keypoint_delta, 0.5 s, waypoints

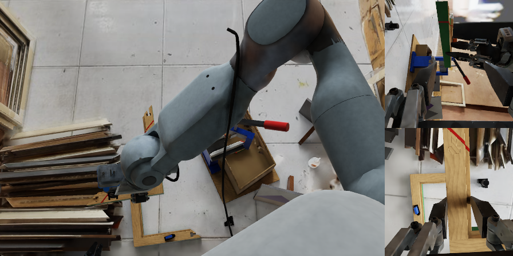R -147 986 211, -19 98 2, -16 -5 99, 30. L -231 972 72, 37 0 93, 1 -100 0, 59. Camera 1190, 0 93 37, 100 0 0

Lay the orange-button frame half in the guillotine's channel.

R498499503476494535520504464 L525521539496494501497503502
